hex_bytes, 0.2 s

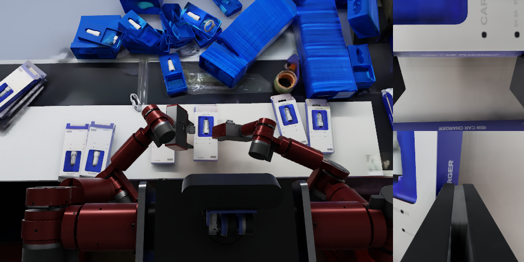R 78 1221 352, -46 88 11, 89 46 4, 0. L -43 1220 358, 40 92 0, -2 0 -100, 78. Camera 1285, -1 96 29, 100 1 0

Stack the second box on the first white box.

7FF7F9801800800800FFF7FA803802800800800006
